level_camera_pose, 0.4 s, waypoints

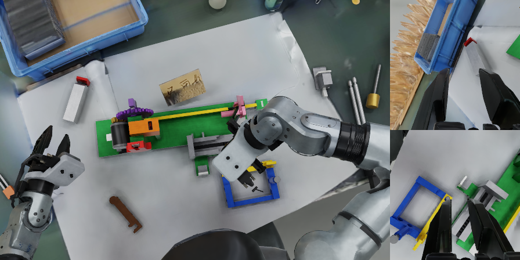R 63 700 63, -40 85 -33, -69 -5 72, 17. L -278 717 117, 9 37 92, 56 75 -36, 33. Camera 824, 0 98 18, 100 0 0
R516675266460585467431495572017 L431679279509537592556575464033

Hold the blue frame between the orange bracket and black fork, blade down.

R512684260476585453407493535018 L431679279509537592556575465034
